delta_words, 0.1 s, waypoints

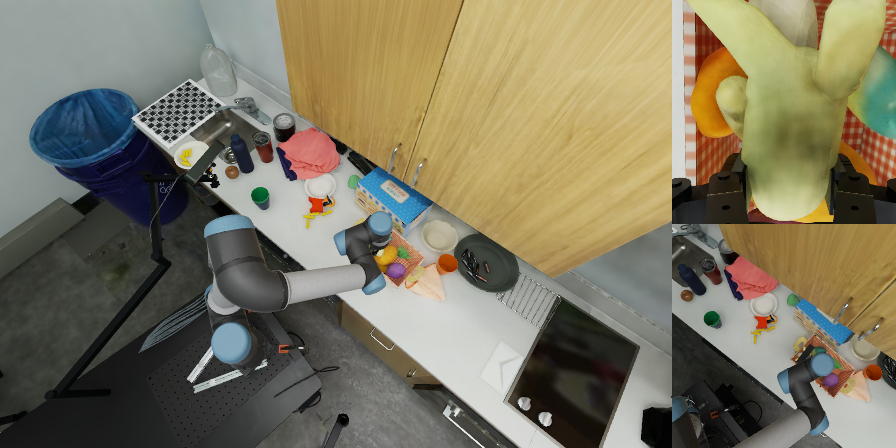R 169 1150 476, 9 99 10, 66 -13 74, 36. Camera 1272, 0 89 46, 100 0 0

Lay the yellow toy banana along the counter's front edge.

R right 1 up 35 away 1 tipaway 0 close 36
